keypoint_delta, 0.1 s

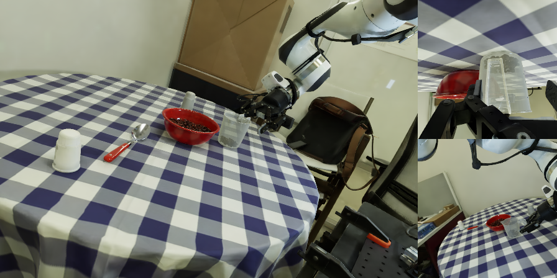R 201 249 797, -55 57 -62, 73 -3 -68, 76. Camera 306, 11 37 92, 96 -29 0

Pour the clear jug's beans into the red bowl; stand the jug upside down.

R513524510498462480453468514
